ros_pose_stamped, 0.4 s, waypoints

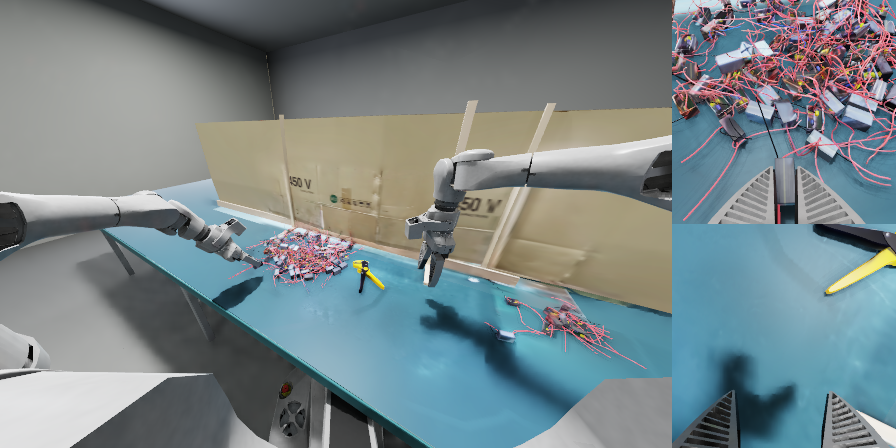R 250 -270 139, 0 0 -100, 100 0 0, 75. L 382 365 81, 43 -37 -82, -65 -76 0, 17. Base. Camera -240 26 573, 89 1 -45, 1 -100 0
right_pose: {position: {x: 0.2497, y: -0.2699, z: 0.1392}, orientation: {x: 0.706, y: 0.709, z: 0.000, w: 0.002}}
right_gripper: {position: 0.0755}
left_pose: {position: {x: 0.3825, y: 0.3649, z: 0.0814}, orientation: {x: 0.895, y: -0.332, z: 0.281, w: 0.102}}
left_gripper: {position: 0.0166}
base: {forward: 0.0000, left: 0.0000, turn_left: 0.000}

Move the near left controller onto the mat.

right_pose: {position: {x: 0.2499, y: -0.2701, z: 0.1393}, orientation: {x: 0.706, y: 0.708, z: 0.000, w: 0.002}}
right_gripper: {position: 0.0757}
left_pose: {position: {x: 0.2901, y: 0.2409, z: 0.0872}, orientation: {x: 0.911, y: -0.283, z: 0.287, w: 0.088}}
left_gripper: {position: 0.0000}
base: {forward: -0.0001, left: 0.0000, turn_left: 0.000}
